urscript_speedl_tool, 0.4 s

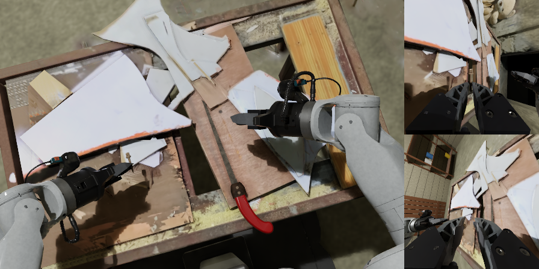R 80 926 226, -79 59 18, 62 75 22, 22. L -164 978 129, 65 62 43, 60 -77 22, 5. Camera 1100, 0 98 21, 100 0 0

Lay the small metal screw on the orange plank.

speedl(in_tool([-0.024, -0.042, 0.109, 0.25, -0.20, 0.36]), a=5) # right
rq_move(198) # right
speedl(in_tool([-0.009, 0.155, 0.158, -0.65, -0.22, 0.13]), a=5) # left
rq_move(255) # left
